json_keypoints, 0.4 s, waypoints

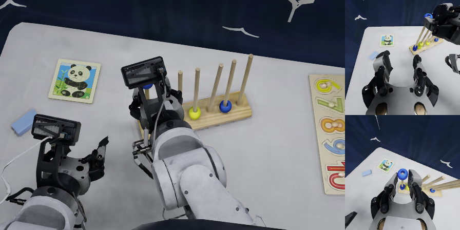R 550 107 212, 84 39 -38, 42 -91 0, 27. L 428 206 202, 88 -7 -47, -8 -100 0, 58. Camera 151 18 988, 40 4 -92, 10 -99 0
{"right": {"points": [449.7, 60.4, 257.9, 540.1, 128.8, 211.8, 560.1, 85.9, 211.9]}, "left": {"points": [321.9, 214.4, 258.6, 424.4, 166.8, 202.6, 430.7, 244.5, 202.3]}}

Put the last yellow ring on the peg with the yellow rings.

{"right": {"points": [429.5, 48.1, 254.1, 516.8, 122.2, 207.3, 542.4, 67.4, 207.3]}, "left": {"points": [321.3, 214.0, 258.4, 424.4, 167.6, 202.6, 429.9, 245.2, 202.4]}}
